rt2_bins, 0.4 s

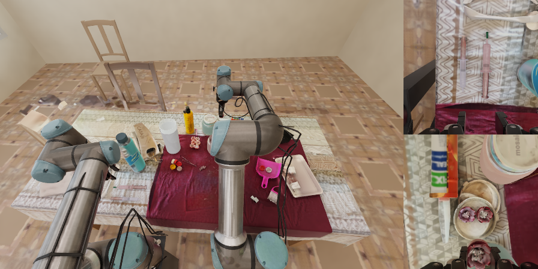R 761 -131 135, 0 0 -100, -98 18 0, 29. L 284 385 231, 0 -21 -98, 100 0 0, 38. Camera -78 -31 929, 64 3 -77, 1 -100 -3

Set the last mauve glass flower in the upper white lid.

0 128 123 85 128 128 128 254 128 128 128 128 128 128 145
